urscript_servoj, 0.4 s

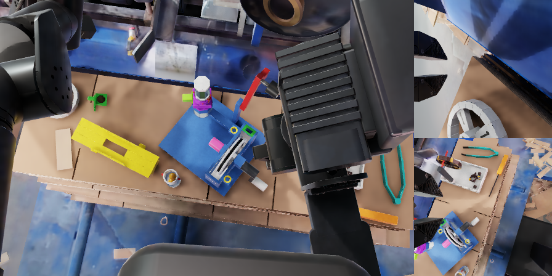R joints 40 -146 -66 -130 -20 -23 79, 262 -80 295, 11 -14 -98, -30 94 -17, 31. L joints 97 164 11 -33 64 41 -58, 442 539 -37, -34 52 -78, -83 -56 -1, 22. Camera 148 24 773, 25 4 -97, 16 -99 0
servoj([0.6964, -2.5471, -1.1595, -2.2665, -0.3448, -0.4080, 1.3755]) # right
rq_move(179) # right
servoj([1.6981, 2.8666, 0.1838, -0.5697, 1.1196, 0.7216, -1.0094]) # left
rq_move(201) # left

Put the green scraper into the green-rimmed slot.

rq_move(176) # right
servoj([1.4007, 2.8095, 0.2670, -1.0667, 1.1667, 0.8834, -0.7922]) # left
rq_move(207) # left
